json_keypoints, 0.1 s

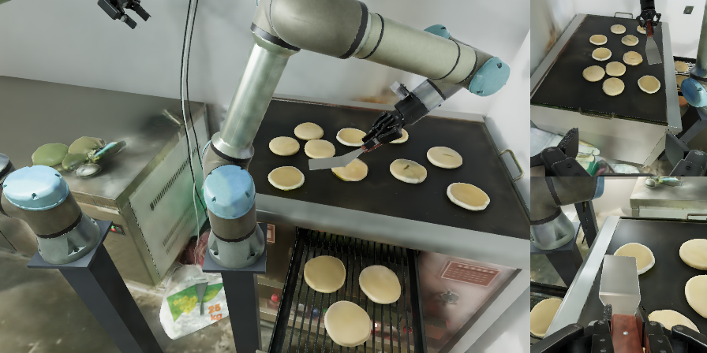R 258 -603 319, -8 70 -71, 99 0 -11, 28. L 482 76 593, -6 -69 -72, -100 8 0, 87. Camera -530 -344 849, 76 5 -65, 4 -100 -2
{"right": {"points": [268.0, -687.1, 403.8, 234.6, -603.1, 321.3, 281.8, -602.9, 316.1]}, "left": {"points": [488.9, 159.2, 679.2, 428.5, 80.7, 592.7, 535.4, 72.1, 592.5]}}

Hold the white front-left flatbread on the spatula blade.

{"right": {"points": [187.8, -740.7, 301.3, 198.6, -633.5, 247.5, 218.4, -637.0, 248.4]}, "left": {"points": [488.8, 159.2, 679.4, 428.3, 80.7, 592.8, 535.5, 72.1, 592.6]}}
